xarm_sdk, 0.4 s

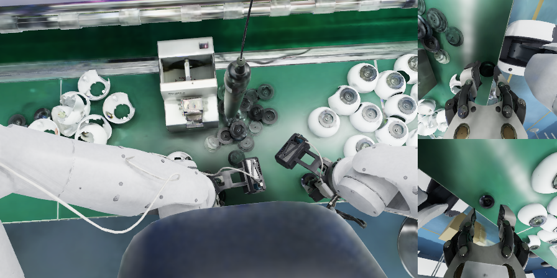R 261 -235 51, 11 11 -99, 71 -70 0, 50. L 241 -13 52, 5 -27 -96, -99 -17 0, 26. Camera 185 10 904, 21 -1 -98, -7 -100 0
right.set_servo_cartesian([260.7, -234.5, 51.0, -179.9, -8.9, 45.2])
right.set_gripper_position(352)
left.set_servo_cartesian([241.2, -12.5, 51.6, -179.7, -16.1, -80.2])
left.set_gripper_position(183)

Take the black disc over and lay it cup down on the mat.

right.set_servo_cartesian([261.3, -233.3, 60.1, -173.5, -11.3, 40.9])
right.set_gripper_position(353)
left.set_servo_cartesian([239.1, -14.4, 62.1, -180.4, -18.8, -80.4])
left.set_gripper_position(109)
